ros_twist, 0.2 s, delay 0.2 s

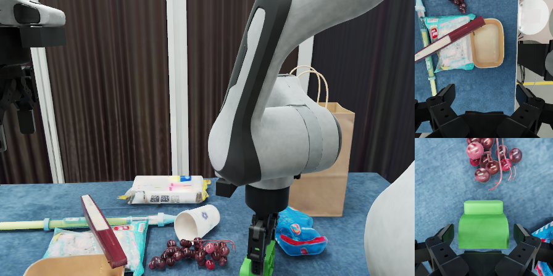R 366 -147 49, 0 0 -100, 92 -40 0, 85. L 325 244 296, -3 -1 -100, -100 -1 3, 85. Camera -186 -27 462, 95 -3 -32, -3 -100 0

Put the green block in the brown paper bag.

right_twist: {linear: {x: 0.000, y: 0.000, z: 0.000}, angular: {x: 0.00, y: 0.00, z: 0.00}}
right_gripper: {position: 0.045}
left_twist: {linear: {x: 0.000, y: 0.000, z: 0.000}, angular: {x: 0.00, y: 0.00, z: 0.00}}
left_gripper: {position: 0.085}
